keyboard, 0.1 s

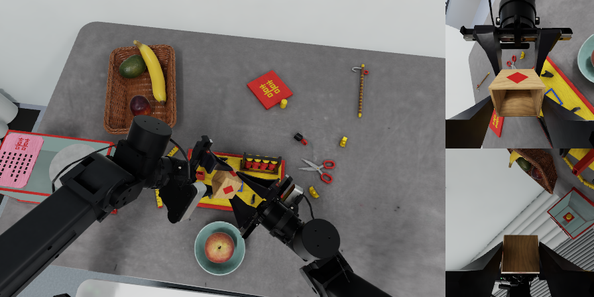R 28 566 155, -75 1 66, -46 70 -54, 45. L -3 551 163, 80 59 9, -47 71 -53, 55. Camera 765, 0 92 38, 100 0 0

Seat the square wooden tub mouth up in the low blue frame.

R> a1 f1 s1 x11 L> x11
